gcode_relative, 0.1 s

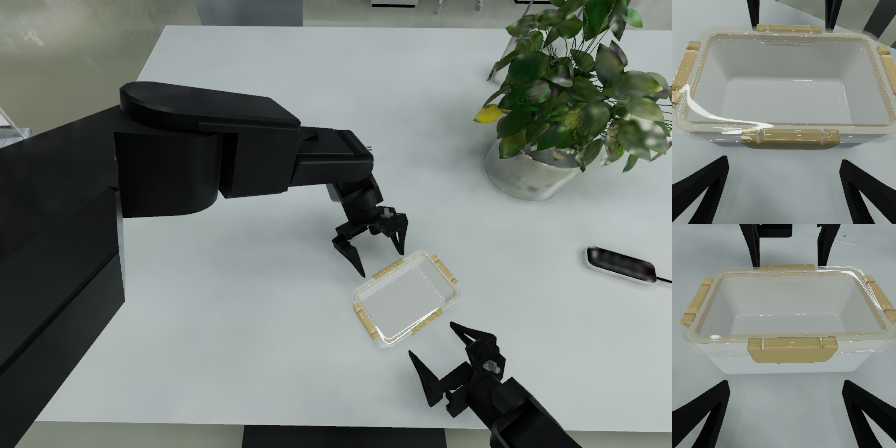R 292 -140 56, 75 46 -47, 52 -86 0, 88. L 440 -58 60, -65 -39 -65, -52 86 0, 86. Base. Camera 221 27 593, 49 0 -87, 1 -100 0

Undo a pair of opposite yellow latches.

T1 G91 G1 X-0.5 Y0.5 Z-0.3 A0.1 B0.2 C0.1 S88.4
T2 G91 G1 X-0.3 Y-0.5 Z0.4 A0.0 B0.0 C0.0 S87.9
